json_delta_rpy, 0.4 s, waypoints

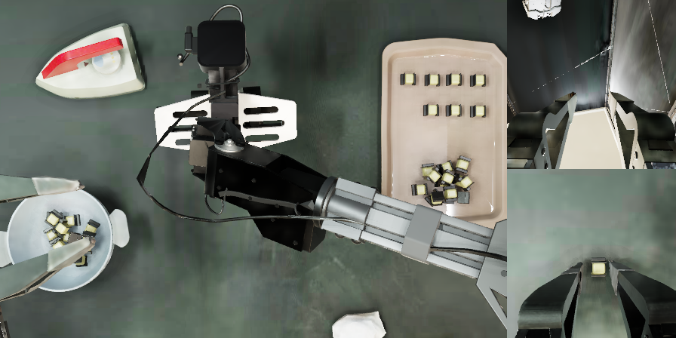R 290 32 18, 47 1 -89, 4 -100 0, 29. L 148 130 368, 19 -93 33, 98 20 0, 42. Camera 145 7 861, 7 0 -100, -1 -100 0

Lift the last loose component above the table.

{"right": {"position": {"x": -0.1, "y": -0.4, "z": 1.0}, "rotation": {"roll": 0.0, "pitch": 0.1, "yaw": 0.3}, "grip": 0.00}, "left": {"position": {"x": 0.1, "y": -0.2, "z": -0.3}, "rotation": {"roll": 0.1, "pitch": -0.4, "yaw": 0.0}}}
